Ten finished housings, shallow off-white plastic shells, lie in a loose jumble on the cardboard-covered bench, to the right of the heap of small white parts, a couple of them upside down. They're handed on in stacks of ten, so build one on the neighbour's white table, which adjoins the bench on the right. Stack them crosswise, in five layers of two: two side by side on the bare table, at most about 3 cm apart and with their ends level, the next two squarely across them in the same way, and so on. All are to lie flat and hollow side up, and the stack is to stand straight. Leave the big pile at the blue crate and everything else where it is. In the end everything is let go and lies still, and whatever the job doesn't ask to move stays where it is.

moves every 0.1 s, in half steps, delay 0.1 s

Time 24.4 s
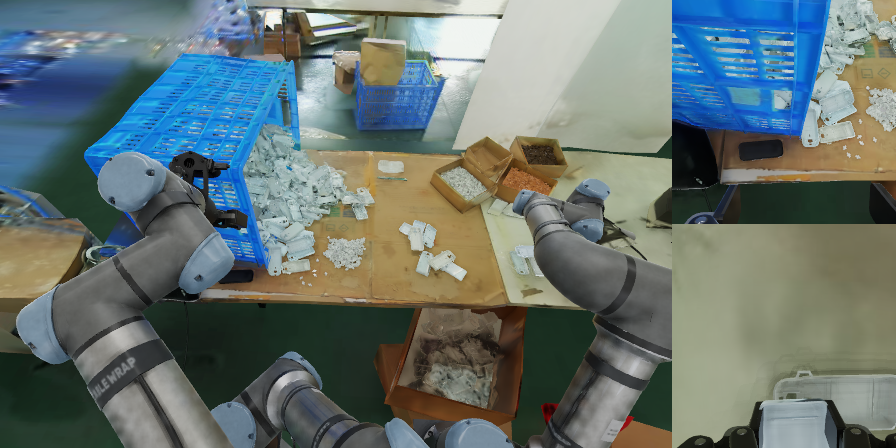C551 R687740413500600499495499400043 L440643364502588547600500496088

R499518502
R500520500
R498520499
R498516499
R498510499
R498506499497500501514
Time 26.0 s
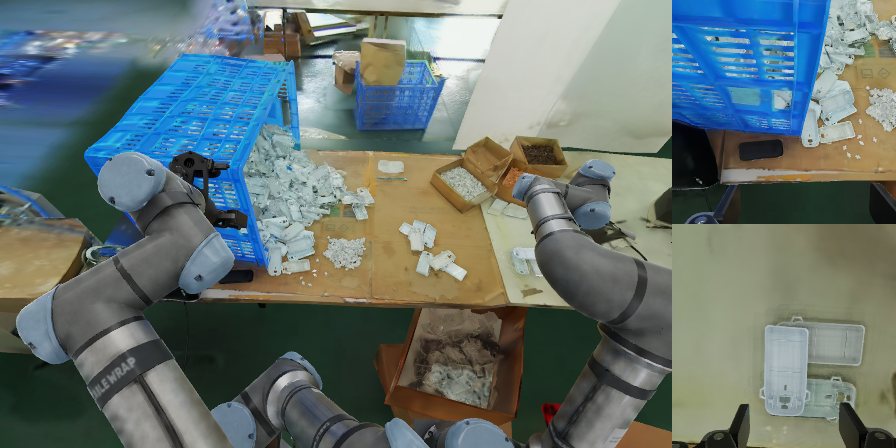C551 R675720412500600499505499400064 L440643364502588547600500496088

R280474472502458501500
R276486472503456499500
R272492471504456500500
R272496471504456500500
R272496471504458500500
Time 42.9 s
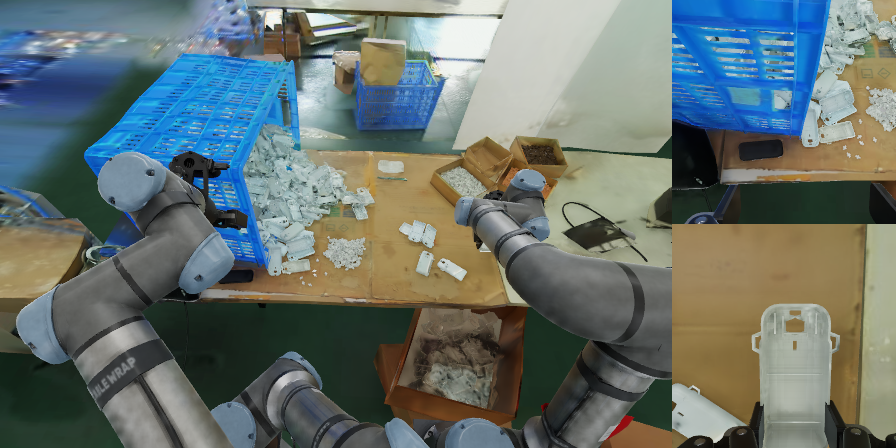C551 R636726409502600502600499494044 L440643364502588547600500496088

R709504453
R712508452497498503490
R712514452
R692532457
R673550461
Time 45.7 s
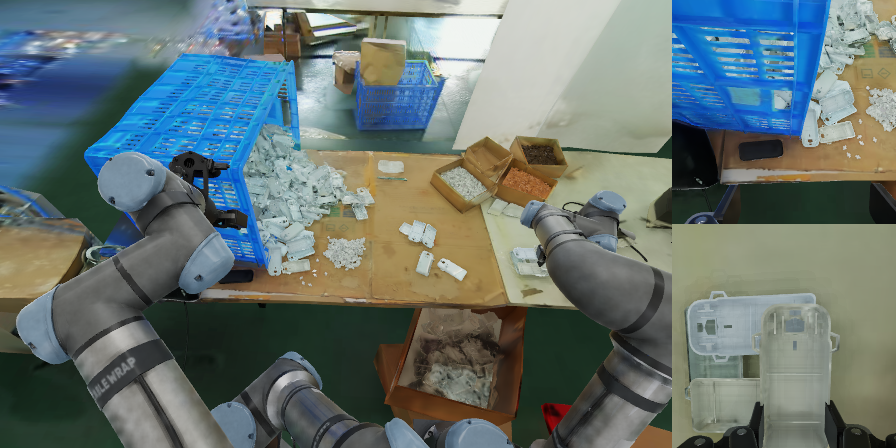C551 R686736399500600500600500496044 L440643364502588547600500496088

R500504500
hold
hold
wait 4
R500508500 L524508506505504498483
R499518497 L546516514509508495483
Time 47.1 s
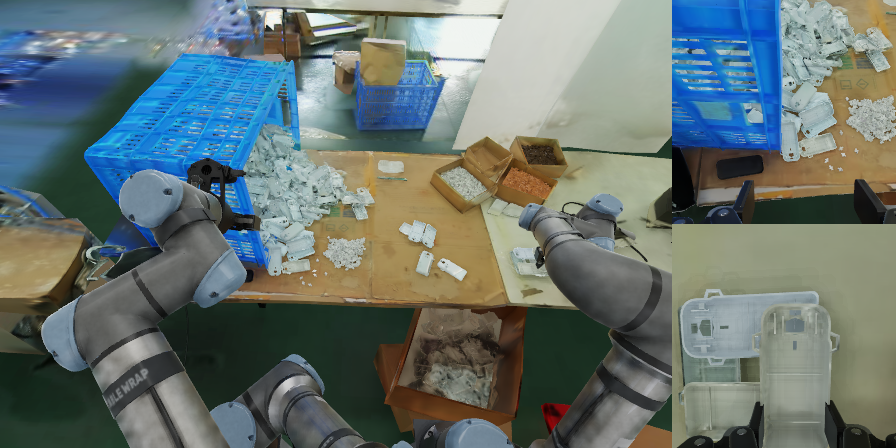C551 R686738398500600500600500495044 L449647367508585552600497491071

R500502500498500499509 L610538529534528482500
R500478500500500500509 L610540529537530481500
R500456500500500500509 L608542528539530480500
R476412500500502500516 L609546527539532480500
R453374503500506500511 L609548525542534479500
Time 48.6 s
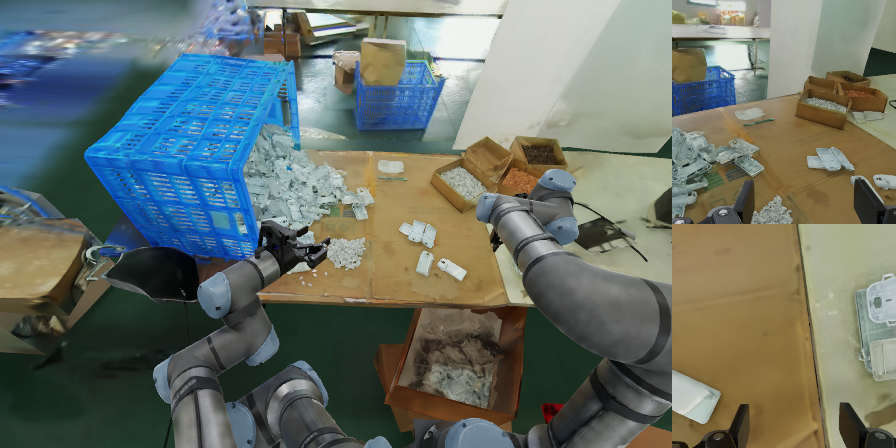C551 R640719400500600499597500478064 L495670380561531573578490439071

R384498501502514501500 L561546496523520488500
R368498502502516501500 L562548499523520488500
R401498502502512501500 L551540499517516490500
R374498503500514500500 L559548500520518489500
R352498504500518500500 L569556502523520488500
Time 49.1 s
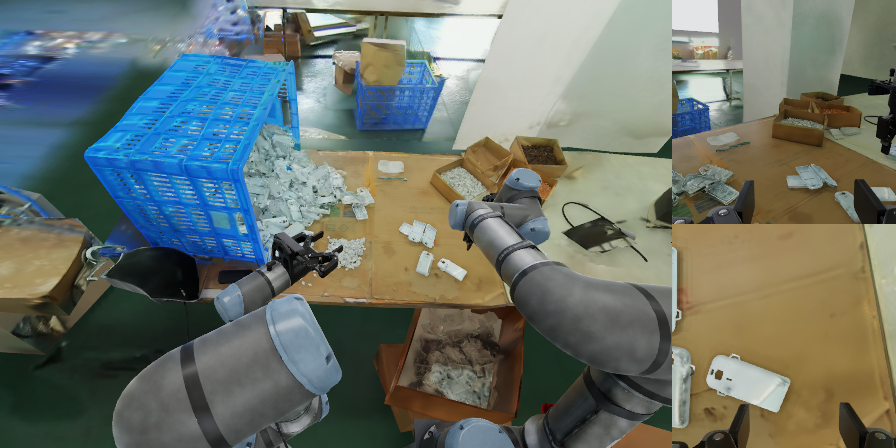C551 R622719400500600499595500470064 L504676380569518570571493430071

R325496505500518500500 L576564506525520487500
R305496505500520500500 L584572507525522487500
R315496503500516500500 L579570505523518488500
R331498501500514500500 L573566504518516488500
R377498500502508501500 L552548501512510492500
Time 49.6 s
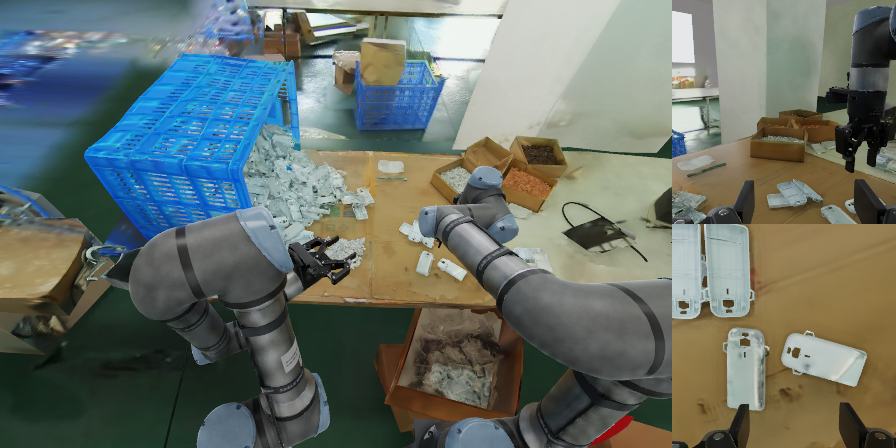C551 R596719401500600499592500461064 L515685382577505563563498423071

R419498499 L535532500507506494500
R454498499 L520518500503504497500
R478498499 L509510500
R489498500 L504504500
R496498500
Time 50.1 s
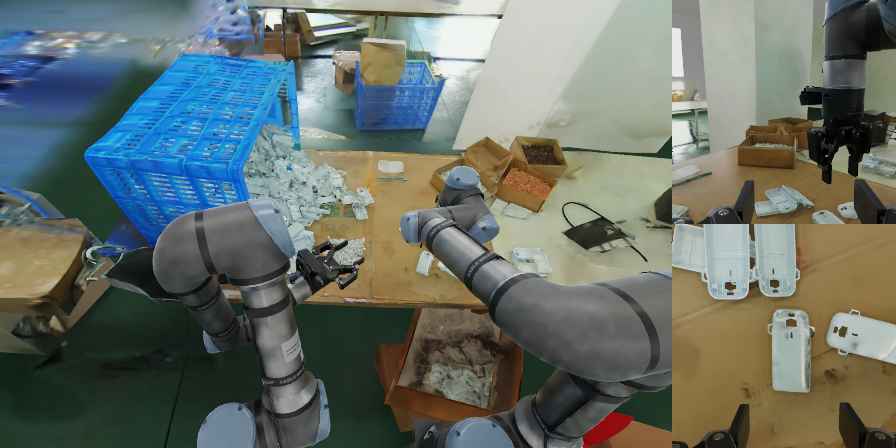C551 R583719401500600500591500458064 L520690382580500560560500420071

hold
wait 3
R509536509
R516572518500502500500
R520616524
R521650527
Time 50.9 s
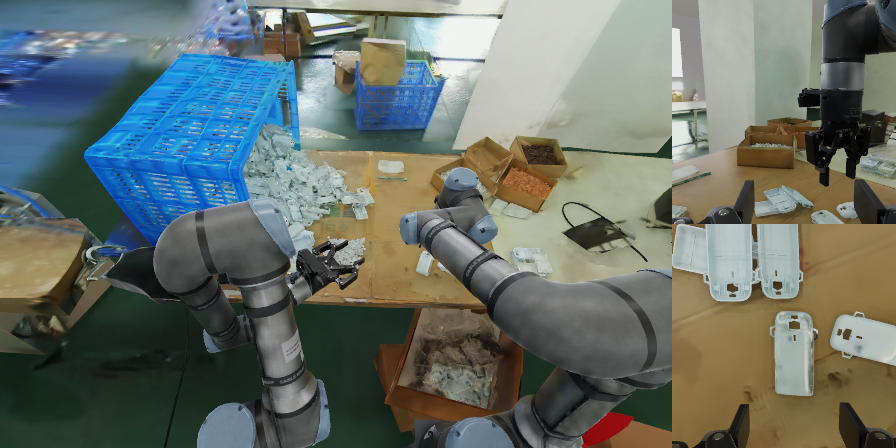C551 R584722402499600500591501458064 L521690382580500560560500420071

R515644520
R512630512
R506600505
R504574502
R503548499
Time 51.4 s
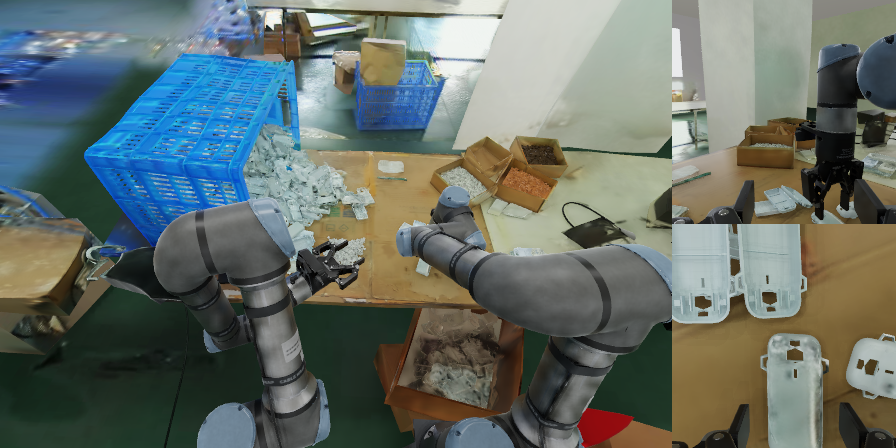C551 R586741405499600500591501458064 L521690382580500560560500420071

R503530499
R503518499
R501510498
R501506498498500499460
R500502500498500499460
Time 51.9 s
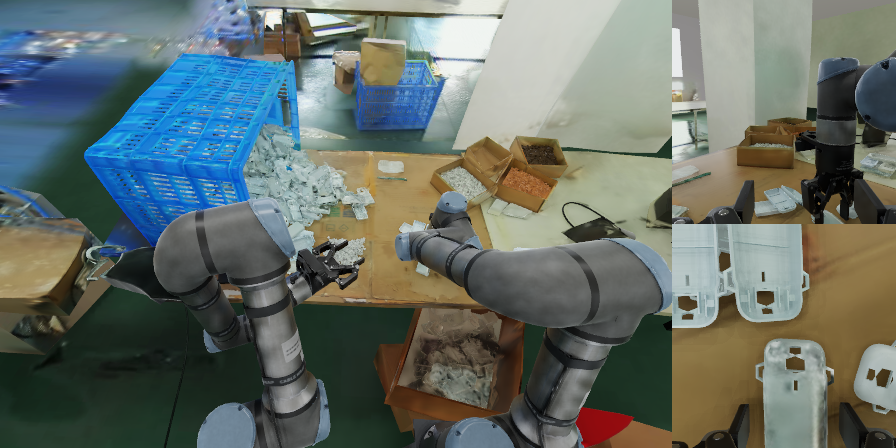C551 R586745405500600500591501458064 L521690382580500560560500420071

R500500500498500499460
hold
R500498500501500498460
R500496500501500498460
R500496500501500498460
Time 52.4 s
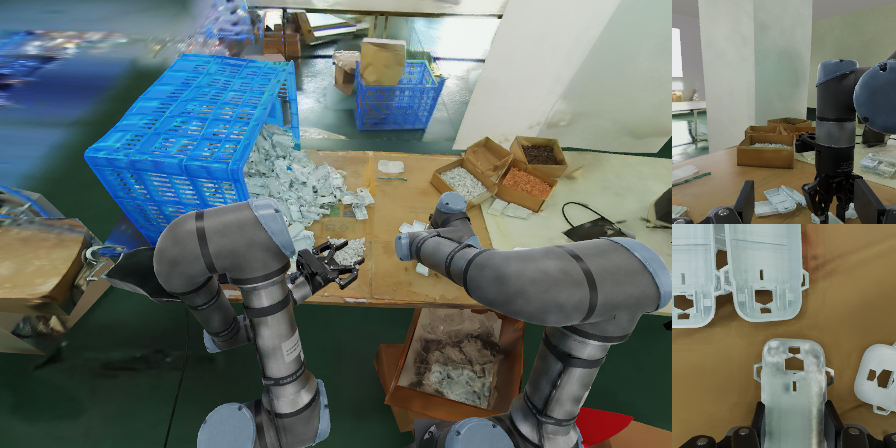C551 R586746405500600500591500458042 L521690382580500560560500420071

R498496499500500500460
R498496499
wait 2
R498474499
R498452499
R502404501500508500490 L531504503
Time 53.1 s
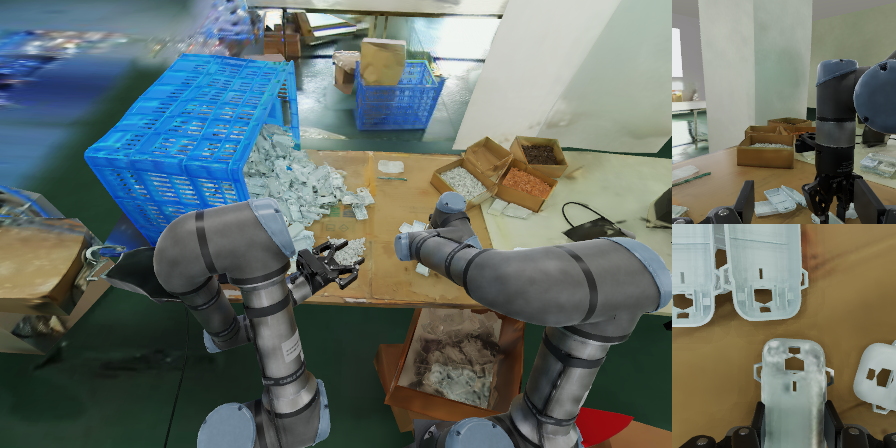C551 R586746405500600499591500458041 L521690382580500560560500420071

R504362502502514501490 L563508506
R510328502502536501490 L614516509
R515306500502556501490 L655522512
R523298497500570500490 L683526516
R530296496500578500490 L702526518
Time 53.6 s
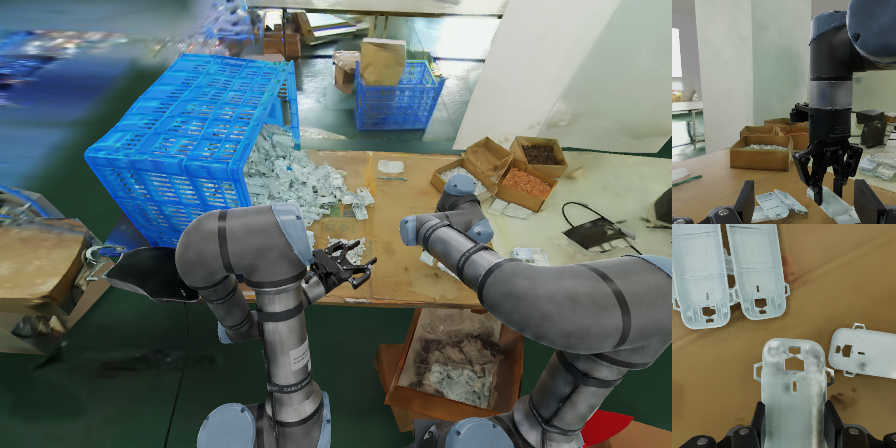C551 R587726405500600499585500447041 L532692383580500560560500420071

R530320496501568498490 L711526528
R528344495501556498490 L715524539
R521390496501538498490 L711518557
R514430498500522500490 L708514573
R510460498502512501490 L683510580
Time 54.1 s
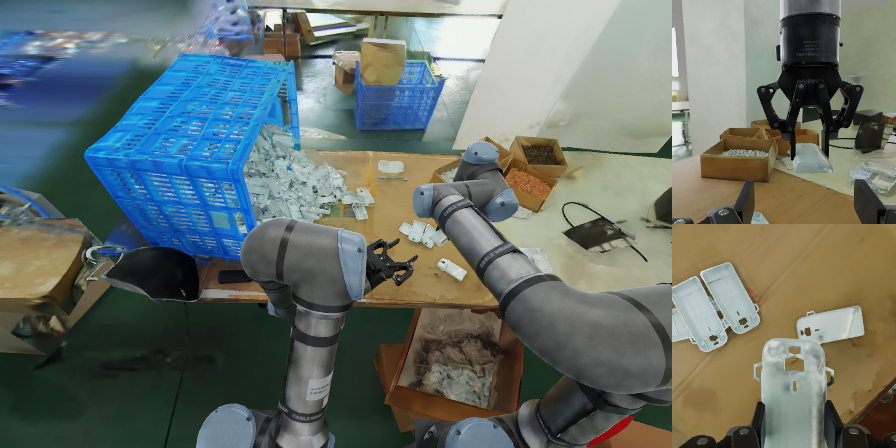C551 R590703405500600499564499423041 L559695387580500560560500420071

R505478498 L660506582
R503488499 L624504571
R502492501 L593502557
R500494500 L560502538500500500492
R500496500 L536502523500500500492
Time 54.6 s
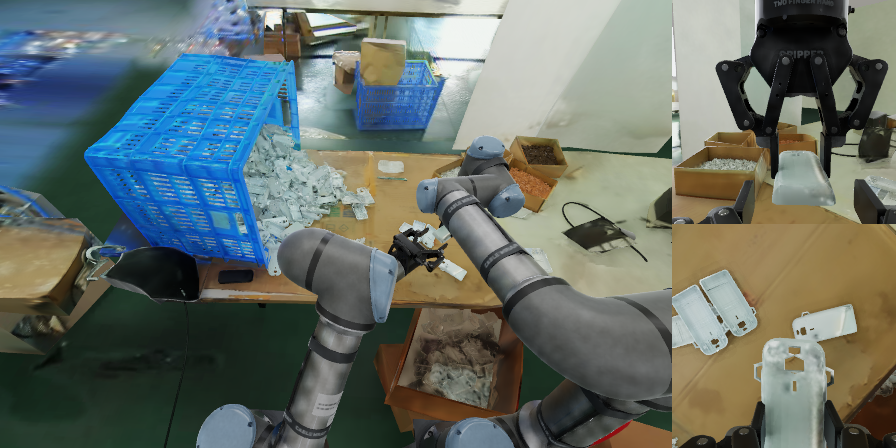C551 R592698404500600500560500420041 L584696400580500560560500420071

R500496500 L519502511500500500460
L509502504500500500460
L505502502500500500460
L502502501500500500460
L502502501500500500460
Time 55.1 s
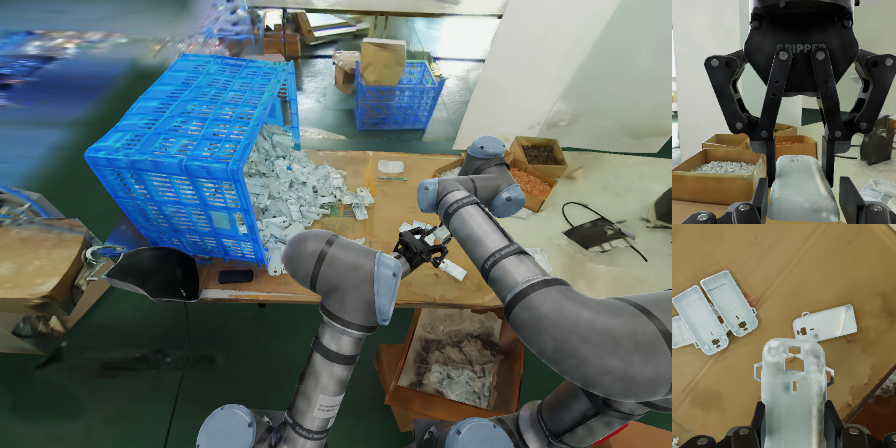C551 R592698404500600500560500420041 L587696402580500560560500420048

L503502499500500500460
L503502499500500500460
L503502499500500500460
L503502499
L503504499
R497500501500500500523 L503504499
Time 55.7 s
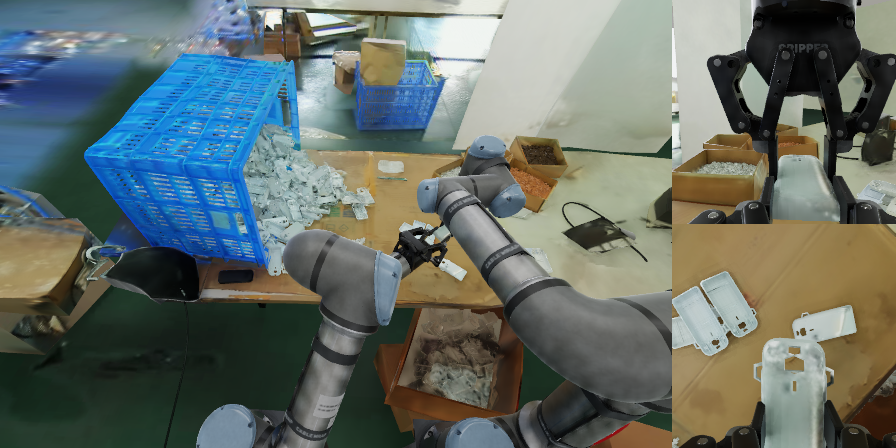C551 R592697404500600500560500420041 L587696402580500561561500420044

R497500501500500500523 L503504499
R497474501500500500523 L503504499
R497448501500500500523 L503504499
R500430500498500499517 L503502499513502510490
R500420500 L502502501524500520490
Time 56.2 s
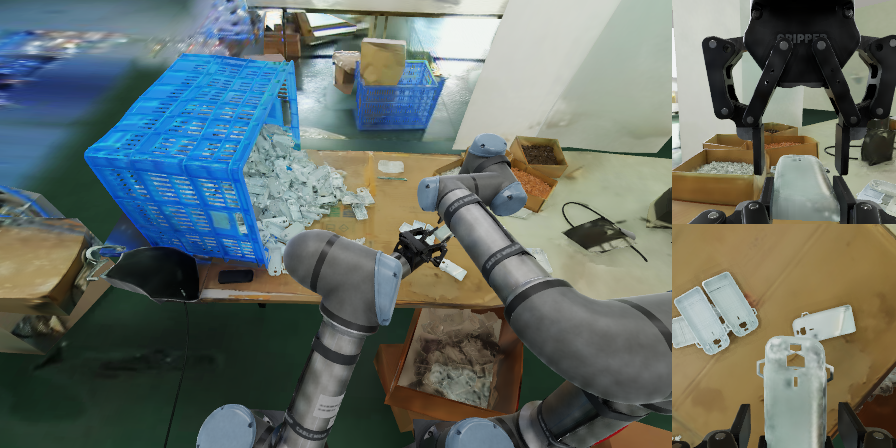C551 R592695405500600500560500420063 L588696402580500561561500420044

R500436500 L500500500562500547490
R500456500 L500500500596500574490
R500474500 L500500500626500596490
R500488500 L500500500645500611490
R500494500 L500500500657500618490
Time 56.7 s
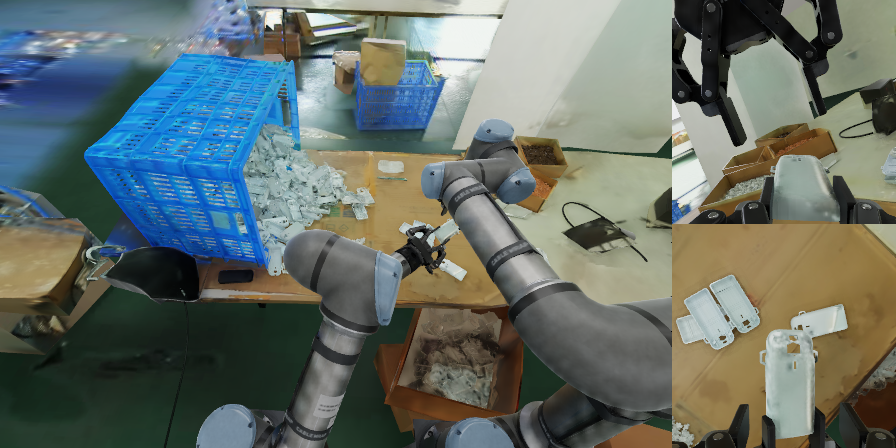C551 R592687405500600499560500420064 L588696402580500560557535425044

L500500500666500624490
L500498500674500630490
L500498500681500635490
L499498502689500641490
L497500501696500649490
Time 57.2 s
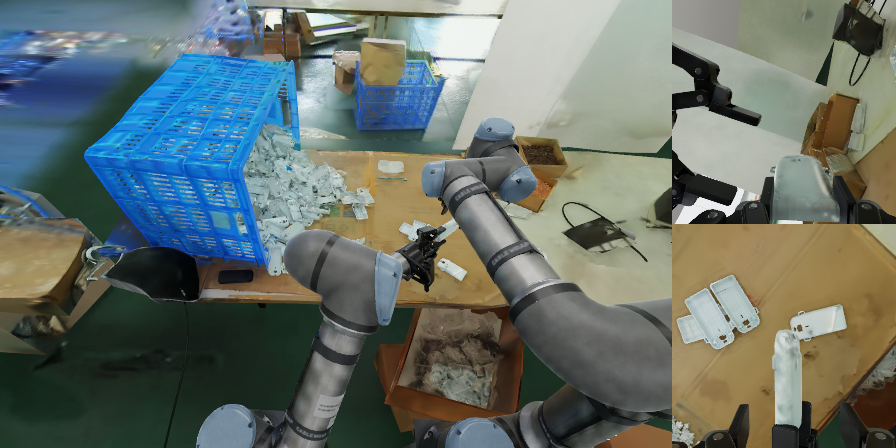C551 R592686404500600499560499420064 L588696401580500560515597480044

L497500501702500651490
L497500501708500656490
L497500501705500655490
L497498501702500651490
L497498501679500634490
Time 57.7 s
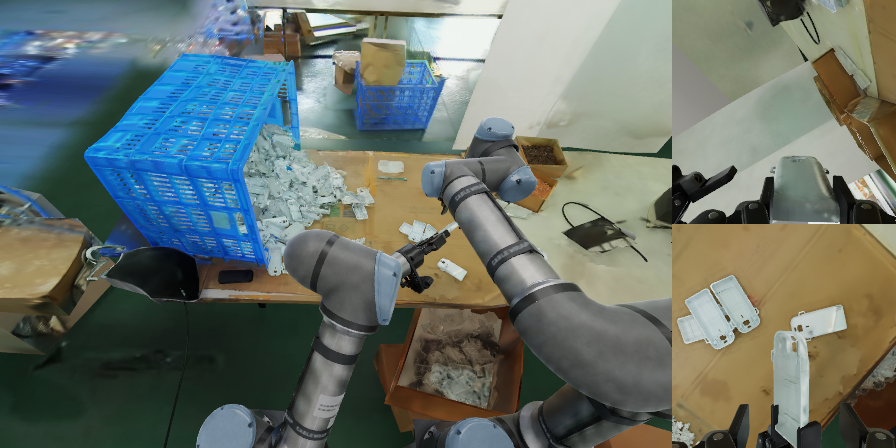C551 R592686405500600499560500420064 L588696401580500560465581547044

L497498501656500618490
L497498501625500593490
L497498501592500569490
L499496502561500545490
L499496502533500524490
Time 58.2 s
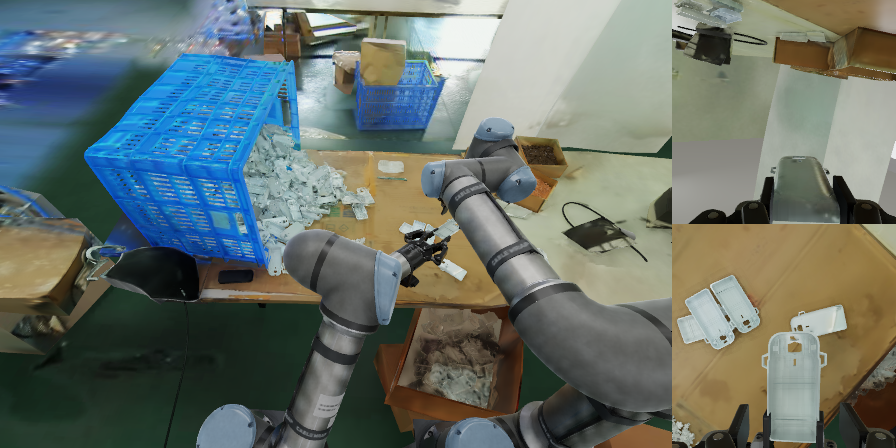C551 R592686405500600499560500420064 L588697401580500560441513579044

L499496502517500512490
L500496500508500506490
L497496501
L498498499
L498496499
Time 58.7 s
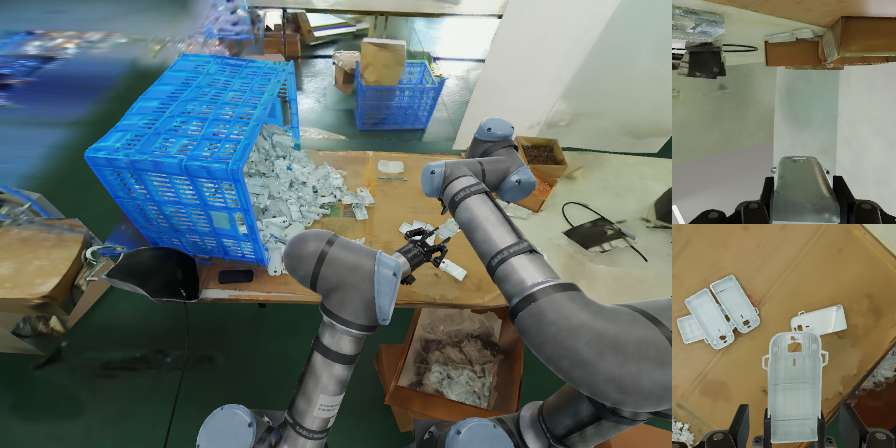C551 R592686405500600499560499420064 L588697402580500560440500580044

L498496499
hold
hold
L499496502
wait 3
R502526501500504500500
R504554500502506501500
R504566500502506501500
R505570498
R504552500
